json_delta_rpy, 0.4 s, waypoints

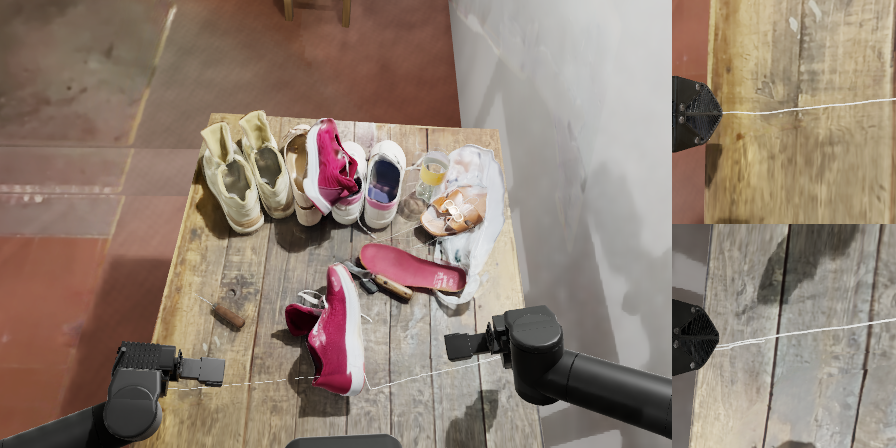R 354 -348 98, 3 -22 -97, 99 12 1, 0. L 264 368 86, -1 21 -98, -100 -2 1, 0. Camera 65 9 1195, 47 1 -88, 4 -100 1

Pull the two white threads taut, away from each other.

{"right": {"position": {"x": 2.8, "y": -32.0, "z": 0.4}, "rotation": {"roll": 0.1, "pitch": 0.0, "yaw": -0.4}}, "left": {"position": {"x": 0.0, "y": 0.1, "z": 2.1}, "rotation": {"roll": -0.1, "pitch": -0.3, "yaw": -0.4}}}
